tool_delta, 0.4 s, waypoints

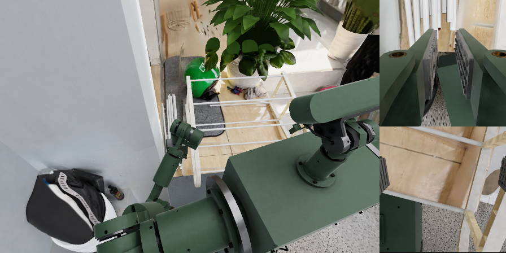R 548 810 634, -11 95 29, 94 0 35, 85. L -58 925 519, -2 99 14, 99 0 11, 16. Camera 1046, 0 78 63, 100 0 0

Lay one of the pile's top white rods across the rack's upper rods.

L521508571499484500502
